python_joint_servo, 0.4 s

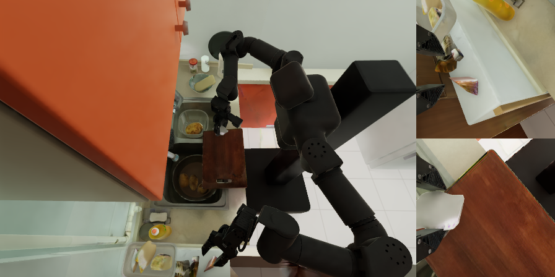R joints 97 -130 -77 -134 9 34 78, 301 -107 105, -8 -1 -100, 62 78 -6, 56. L joints -74 110 -65 -126 -28 -15 -75, 360 538 318, 38 42 -82, -79 61 -6, 44. Camera 370 481 1120, 1 -46 -89, -100 -1 0
right.servo_j([1.691, -2.264, -1.342, -2.342, 0.153, 0.601, 1.360])
right.gripper.move(0.056)
left.servo_j([-1.299, 1.922, -1.128, -2.206, -0.482, -0.267, -1.317])
left.gripper.move(0.044)

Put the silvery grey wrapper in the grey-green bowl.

right.servo_j([1.653, -2.024, -1.291, -2.366, 0.203, 0.322, 1.349])
right.gripper.move(0.016)
left.servo_j([-1.251, 2.030, -1.065, -2.173, -0.466, -0.536, -1.176])
left.gripper.move(0.051)
